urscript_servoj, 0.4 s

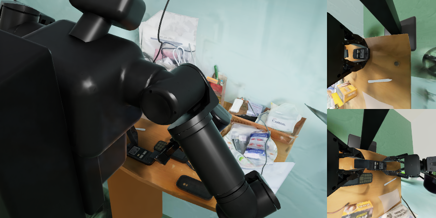R joints 4 -43 35 -137 24 47 73, 211 -67 47, -12 52 -85, 99 8 -9, 37. L joints -62 55 -101 -138 -135 -55 3, 209 63 16, 0 -44 -90, 100 -1 0, 49. Camera -557 -549 1035, 64 40 -65, 53 -85 0
servoj([0.0694, -0.7590, 0.6144, -2.3914, 0.4153, 0.8245, 1.2702]) # right
rq_move(164) # right
servoj([-1.0893, 0.9576, -1.7664, -2.4006, -2.3503, -0.9641, 0.0595]) # left
rq_move(134) # left

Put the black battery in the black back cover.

servoj([0.3407, -0.9331, 0.3288, -2.4697, 0.2932, 0.6770, 1.1607]) # right
rq_move(196) # right
rq_move(167) # left
